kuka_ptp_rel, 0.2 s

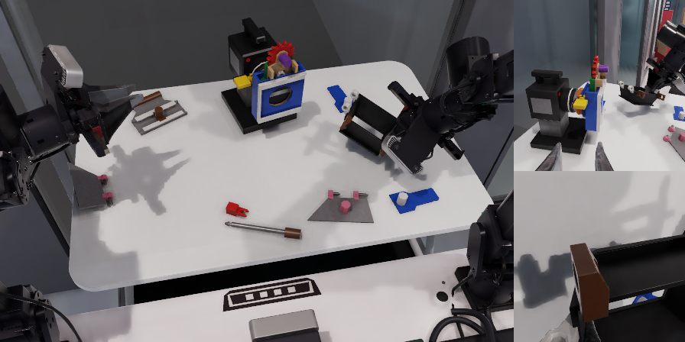R joints -10 81 33 -12 -26 -140, 305 -284 62, 47 34 -81, 55 61 57, 3. L joints 4 81 22 61 68 1, 306 154 222, 41 -91 -1, -91 -41 0, 24. Camera -271 78 698, 64 -12 -76, -19 -98 0

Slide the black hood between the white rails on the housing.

R: PTP_REL {A1 0.38, A2 -0.86, A3 -2.43, A4 5.55, A5 -2.25, A6 9.31}
R: GRIP(0.0)
L: GRIP(23.3)
